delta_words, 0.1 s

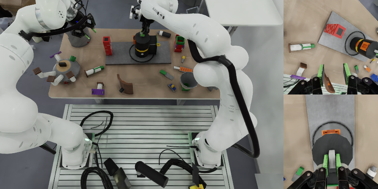R 22 811 805, -26 97 -1, -5 0 100, 13. L -263 708 696, 29 93 22, 78 -37 51, 40. Camera 1009, 2 91 43, 100 -2 0

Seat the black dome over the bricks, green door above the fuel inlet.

R down 8 tipaway 0 close 13 L right 0 close 1
